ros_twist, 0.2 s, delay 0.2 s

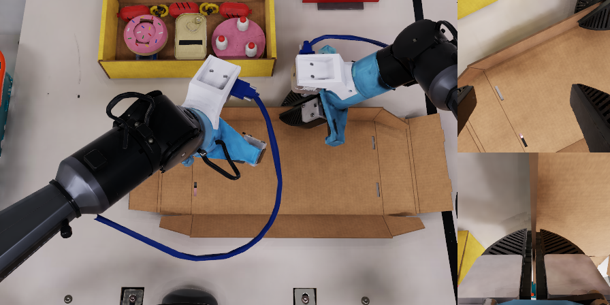R 378 -128 180, -4 61 -79, -100 0 5, 2. L 322 -6 232, 31 -20 -93, -43 -90 5, 95. Camera 122 -29 834, 27 1 -96, 0 -100 -1

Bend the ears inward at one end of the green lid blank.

right_twist: {linear: {x: 0.000, y: 0.000, z: 0.002}, angular: {x: 0.00, y: 0.00, z: 0.00}}
right_gripper: {position: 0.000}
left_twist: {linear: {x: 0.052, y: 0.043, z: 0.000}, angular: {x: 0.04, y: -0.05, z: -0.18}}
left_gripper: {position: 0.096}
